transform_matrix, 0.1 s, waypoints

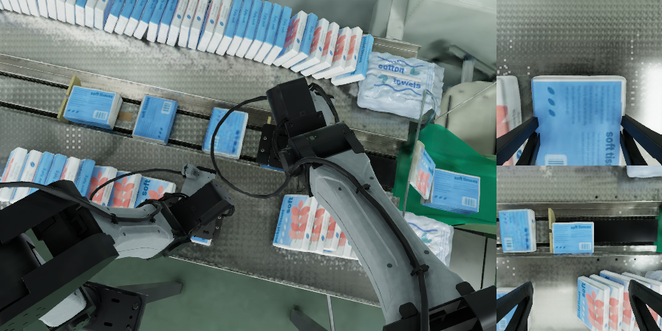R 347 -67 228, 33 0 -94, 1 -100 0, 97. L 221 110 74, 33 1 -94, 0 -100 0, 77. Camera 119 -24 901, 26 6 -96, 23 -97 0
right matrix: 0.944 0.008 0.330 0.347 0.009 -1.000 -0.002 -0.067 0.330 0.005 -0.944 0.228; gripper: 0.097
left matrix: 0.943 0.002 0.332 0.221 0.000 -1.000 0.005 0.110 0.332 -0.005 -0.943 0.074; gripper: 0.077

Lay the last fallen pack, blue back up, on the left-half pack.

right matrix: 0.945 0.003 0.326 0.347 0.006 -1.000 -0.008 -0.067 0.326 0.009 -0.945 0.227; gripper: 0.098
left matrix: 0.943 -0.001 0.332 0.217 -0.005 -1.000 0.010 0.113 0.332 -0.011 -0.943 0.071; gripper: 0.070
